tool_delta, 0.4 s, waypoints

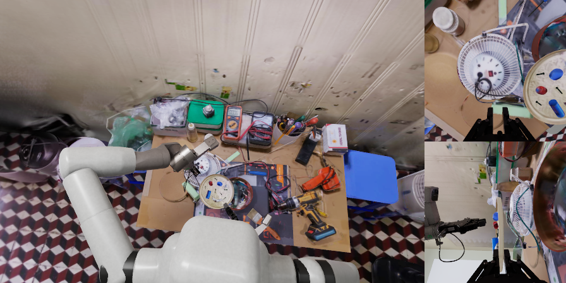R 52 1178 183, -53 -3 85, -1 100 3, 8. L -81 1124 331, 14 98 11, 63 0 -78, 14. Camera 1308, 0 92 38, 100 0 0

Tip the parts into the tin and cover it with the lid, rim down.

R552501481497503500492 L491469489509517485501
